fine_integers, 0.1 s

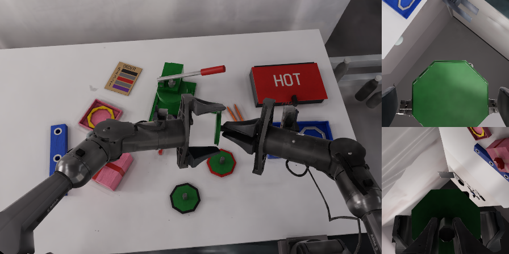R 250 -99 290, 44 87 -24, -64 11 -76, 12. L 255 -68 288, 16 -95 -28, 63 -12 77, 92. Camera -3 0 860, 42 -3 -91, -7 -100 0
24991,-9866,29036,-15343,9759,1386,1179,25490,-6806,28816,17147,7345,-3340,9154

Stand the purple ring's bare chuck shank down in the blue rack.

24987,-9847,29050,-15342,9754,1384,193,25560,-6951,28831,17081,7415,-3351,9243
